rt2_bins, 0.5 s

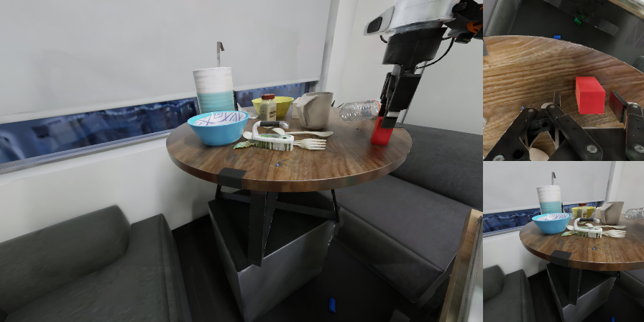R 303 14 52, 0 -2 -100, -42 91 -1, 64. Camera 184 489 168, 74 -47 -47, -57 -82 -7

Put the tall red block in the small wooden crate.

0 128 128 128 128 127 128 70
